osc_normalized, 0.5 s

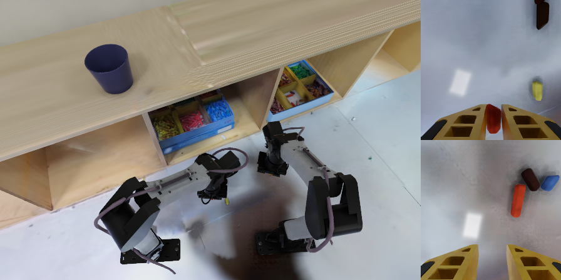R 247 -201 59, 6 3 -100, -30 -95 -5, 22. L 172 9 60, 5 -4 -100, -14 -99 3, 10. Camera -99 31 913, 50 -3 -86, -6 -100 0

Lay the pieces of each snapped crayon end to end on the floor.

[0.071, -0.140, -0.048, -0.020, -0.004, -0.084, 0.52, -0.078, -0.053, -0.167, 0.048, 0.045, 0.120, 1.00]
